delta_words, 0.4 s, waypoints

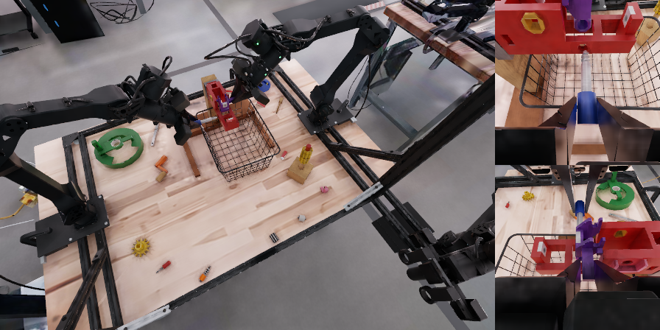R -39 538 551, -67 68 -31, -42 0 91, 11. L -162 581 487, 64 71 30, 41 2 -91, 18. Camera 774, 1 87 50, 100 -1 0

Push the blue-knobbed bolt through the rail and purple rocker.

R right 2 down 6 away 1 tipnear 3 tipleft 5 close 11 L close 18
